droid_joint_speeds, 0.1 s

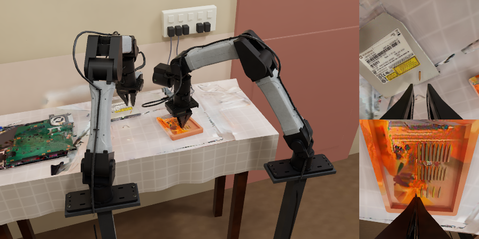R joints 50 126 99 -63 -1 34, 269 17 36, 0 2 -100, 27 -96 -2, 2. L joints -17 125 103 -65 0 4, 414 182 59, 5 -1 -100, -36 -93 -1, 21. Camera -771 248 819, 79 -17 -58, -21 -98 0

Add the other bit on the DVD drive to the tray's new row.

[0.01, 0.00, 0.01, -0.01, 0.00, 0.00, 1.00, 0.00, 0.00, 0.01, -0.01, 0.00, 0.00, 0.79]
